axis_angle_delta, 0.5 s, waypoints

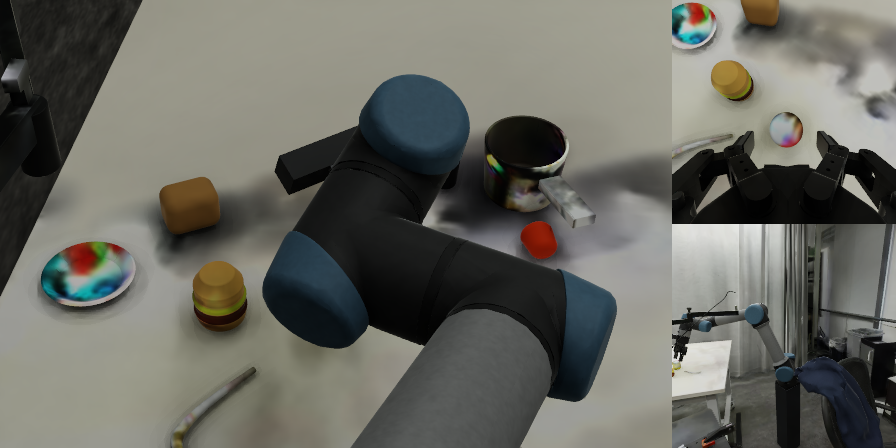R 649 -351 874, 37 9 -92, 25 -97 0, 74. Camera 15 -147 1561, 71 -23 -67, -31 -95 0

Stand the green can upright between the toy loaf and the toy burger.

position: 1.1 0.3 -3.1; rotation: 0.76 0.64 0.12 0.3; gripper: 7.4
